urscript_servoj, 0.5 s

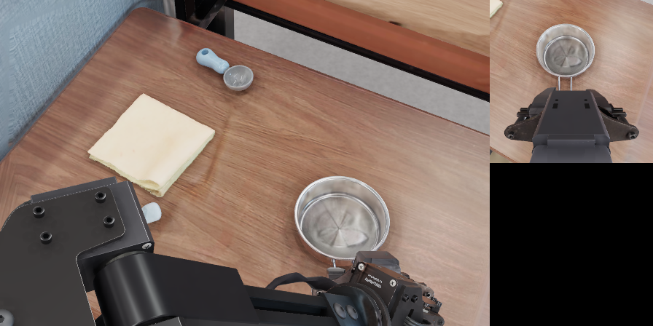R joints -39 10 41 58 40 -112, 273 -121 60, 51 25 -82, 45 -89 0, 40. Camera 11 -137 633, 48 25 -84, 47 -88 0
servoj([-0.6869, 0.1736, 0.7093, 1.0106, 0.6920, -1.9616])
rq_move(71)

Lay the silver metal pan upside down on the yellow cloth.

servoj([-0.7591, 0.2430, 0.8019, 1.1895, 0.6580, -2.2506])
rq_move(70)
